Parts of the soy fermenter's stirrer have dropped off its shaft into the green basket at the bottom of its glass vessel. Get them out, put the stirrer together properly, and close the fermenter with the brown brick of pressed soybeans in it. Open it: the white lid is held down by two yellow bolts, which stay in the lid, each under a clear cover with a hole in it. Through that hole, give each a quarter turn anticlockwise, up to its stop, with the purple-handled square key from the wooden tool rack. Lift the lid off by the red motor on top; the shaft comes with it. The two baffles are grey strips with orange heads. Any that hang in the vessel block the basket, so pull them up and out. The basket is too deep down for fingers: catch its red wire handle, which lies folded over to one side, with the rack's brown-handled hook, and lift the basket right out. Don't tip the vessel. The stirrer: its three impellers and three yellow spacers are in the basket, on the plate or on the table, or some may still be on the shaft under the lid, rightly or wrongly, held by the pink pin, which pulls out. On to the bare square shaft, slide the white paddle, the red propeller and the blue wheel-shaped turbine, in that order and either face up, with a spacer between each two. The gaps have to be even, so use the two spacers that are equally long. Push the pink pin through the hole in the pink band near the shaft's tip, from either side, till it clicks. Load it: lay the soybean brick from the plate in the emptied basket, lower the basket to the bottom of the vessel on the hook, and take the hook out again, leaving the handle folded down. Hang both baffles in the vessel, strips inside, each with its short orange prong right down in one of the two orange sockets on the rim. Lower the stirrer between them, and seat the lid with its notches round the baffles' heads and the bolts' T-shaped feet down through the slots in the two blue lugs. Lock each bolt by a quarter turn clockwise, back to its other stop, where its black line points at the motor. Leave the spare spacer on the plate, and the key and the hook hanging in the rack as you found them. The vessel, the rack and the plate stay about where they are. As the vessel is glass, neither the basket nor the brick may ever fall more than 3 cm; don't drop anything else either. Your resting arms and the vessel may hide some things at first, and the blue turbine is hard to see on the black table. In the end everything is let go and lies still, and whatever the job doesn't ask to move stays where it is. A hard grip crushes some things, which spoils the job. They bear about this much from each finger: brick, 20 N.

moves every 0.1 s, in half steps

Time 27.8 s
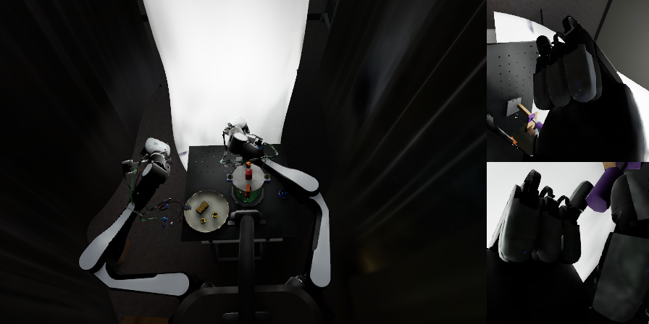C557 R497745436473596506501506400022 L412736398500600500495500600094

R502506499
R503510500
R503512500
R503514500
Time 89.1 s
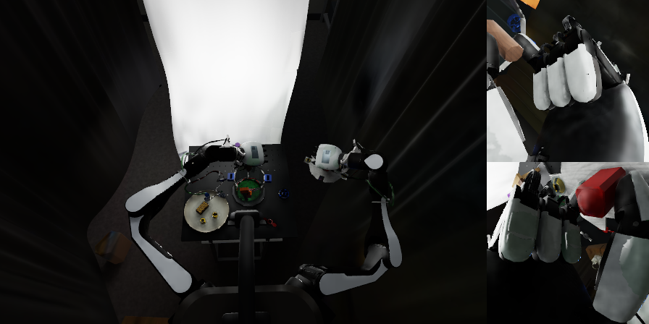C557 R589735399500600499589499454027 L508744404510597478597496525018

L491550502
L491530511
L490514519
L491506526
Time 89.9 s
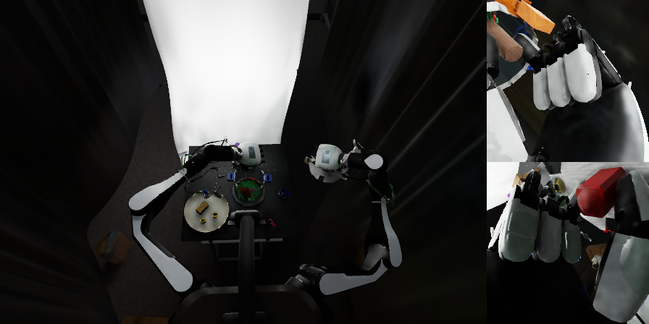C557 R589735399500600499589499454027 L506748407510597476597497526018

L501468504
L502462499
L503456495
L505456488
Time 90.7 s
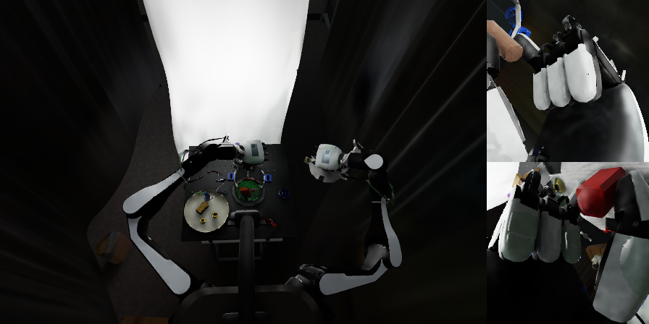C557 R589735399500600499589499454027 L508736401509597477596497527017

L509478471
L505474485
L502472496
L500480500
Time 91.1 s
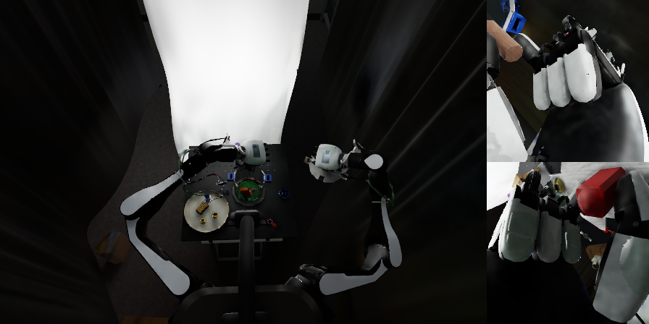C557 R589735399500600499589499454027 L509732398510597478596497526017

L500492500
hold
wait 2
L500514503
L498528504
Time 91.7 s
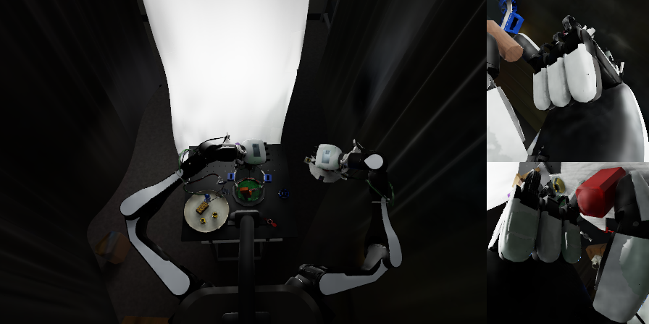C557 R589735399500600499589499454027 L509732399510597479596496526017

L493528517
L488522529
L487518537
L489520536
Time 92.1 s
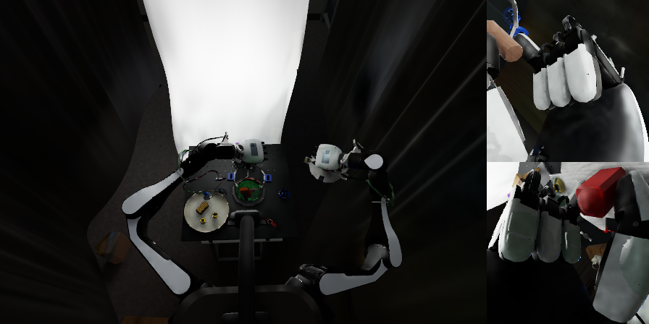C557 R589735399500600499589499454027 L507736403510597479596496526017

L492528531
L495532525
L496536520
L497538515
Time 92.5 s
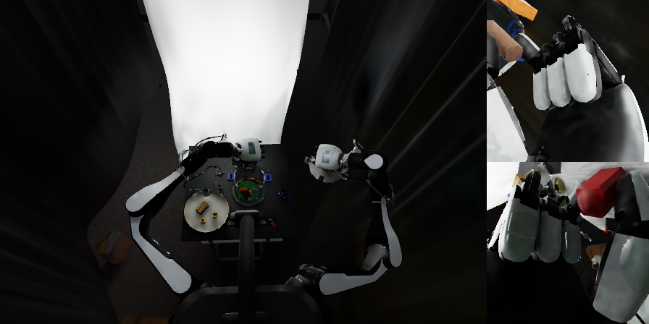C557 R589735399500600499589499454027 L506742408510597479596496526017

L498536507
L500532503
L500528503
L500528503
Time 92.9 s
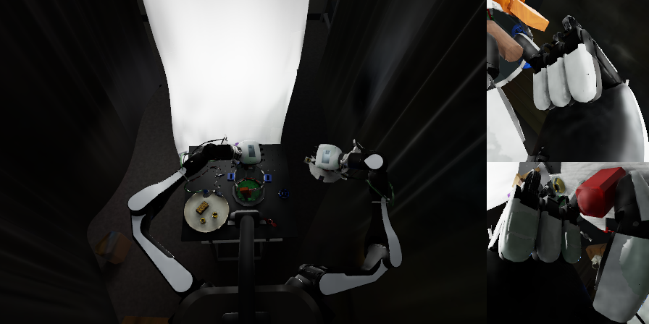C557 R589735399500600499589499454027 L506746408510597477597496526017

L502518493
L503508482
L504500478
L507498475
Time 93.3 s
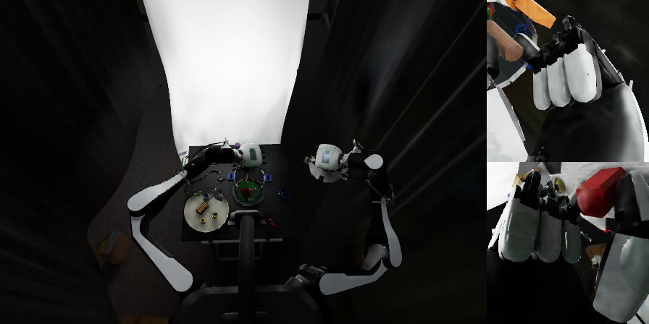C557 R589735399500600499589499454027 L507749405510597478596496526017

L504482486
L500466494
L500452500
L500448503
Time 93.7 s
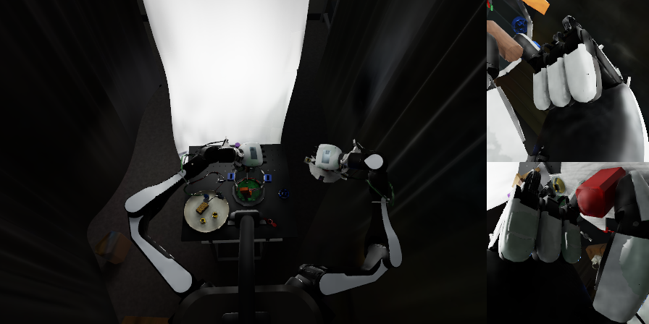C557 R589735399500600499589499454027 L507743404509597477596497527017

L501468502
L501488502
hold
hold
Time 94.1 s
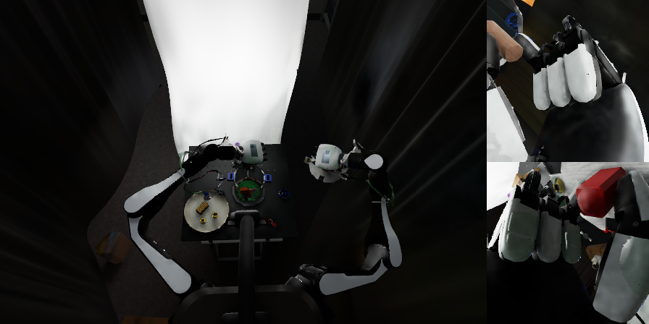C557 R589735399500600499589499454027 L508740404510597478596496526017

hold
L500520500503500503490
L501538502507500505490
L500548500
L500546497
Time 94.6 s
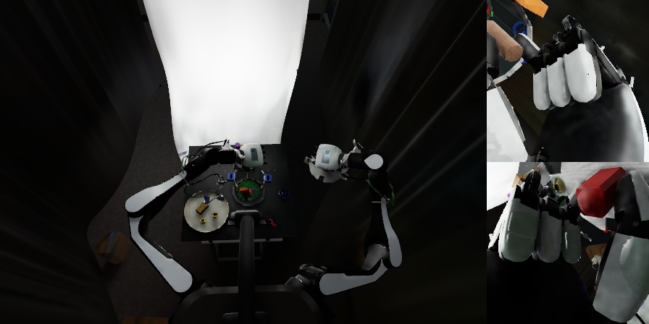C557 R589735399500600499589499454027 L508746405508598481597497526017

L497530508
L493514519
L493504525
L494500526
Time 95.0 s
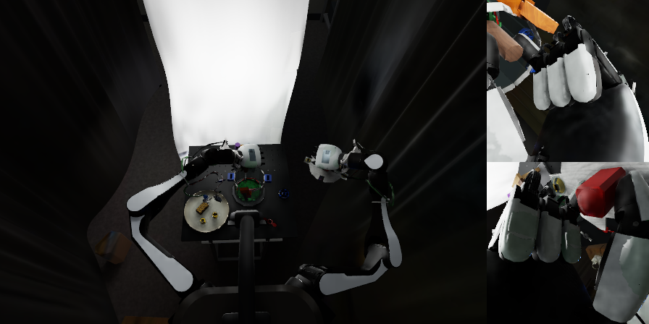C557 R589735399500600499589499454027 L506750407508598480596498526017

L499492517
L501484510
L501472507
L500468506
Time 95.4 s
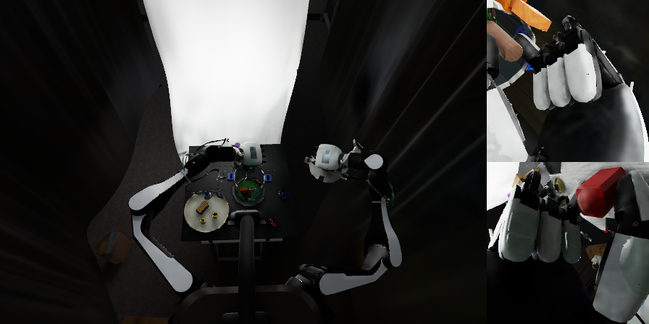C557 R589735399500600499589499454027 L507747407508597479597498525017

L502460499
L502456493
L504456486
L504460480
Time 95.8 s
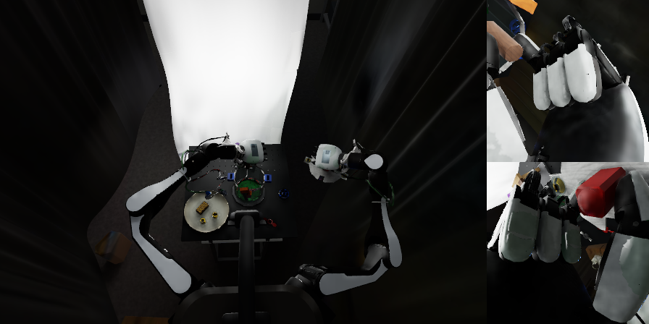C557 R589735399500600499589499454027 L507740406507598480596498526017

L506468471
L511474464
L511476464
L511478470
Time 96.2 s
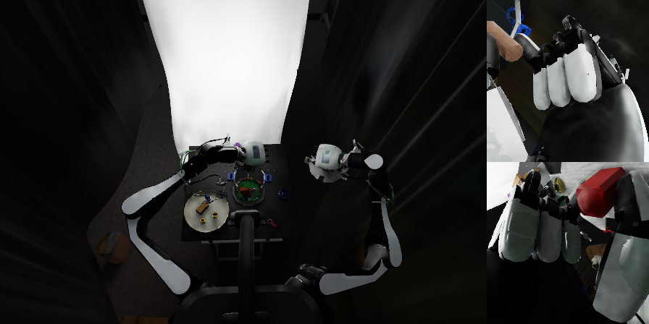C557 R589735399500600499589499454027 L509735399507598480596498526017

L505474485
L500472494
L500480500
L501490502
